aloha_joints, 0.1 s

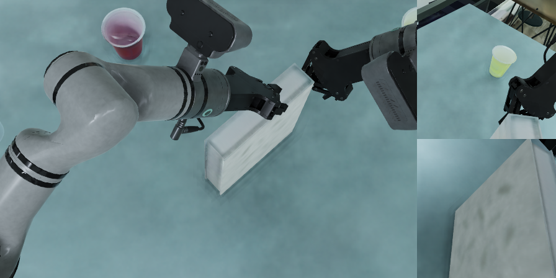R joints 40 85 -88 -69 -96 -85 65, 426 -154 172, 21 61 -77, 72 43 54, 0. L joints -64 -102 99 82 112 76 -185, 392 -95 230, 18 -66 -72, -81 -52 27, 0. Camera 119 43 951, 30 -5 -95, -18 -98 0
[-1.120, -1.779, 1.724, 1.433, 1.948, 1.332, -3.231, 0.00, 0.691, 1.479, -1.527, -1.202, -1.673, -1.485, 1.130, 0.00]

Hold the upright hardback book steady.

[-1.119, -1.779, 1.734, 1.429, 1.949, 1.338, -3.231, 0.00, 0.654, 1.472, -1.521, -1.251, -1.657, -1.504, 1.140, 0.00]
